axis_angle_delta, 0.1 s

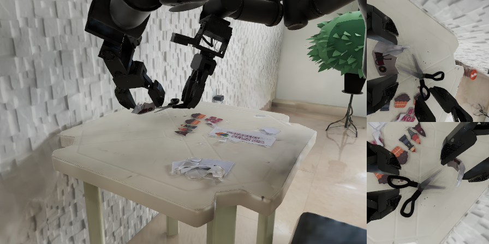R 497 -77 41, 26 28 -92, 74 -68 0, 31. L 573 47 50, 8 -56 -82, -94 -33 14, 65. Camera 40 716 305, 48 -81 -34, -86 -51 0

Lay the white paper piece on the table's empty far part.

right position: 0.2 0.9 0.1; rotation: -0.05 -0.03 1.00 0.9; gripper: 0.6
left position: 0.6 -0.6 -0.3; rotation: -0.40 0.04 -0.92 4.2; gripper: 4.6
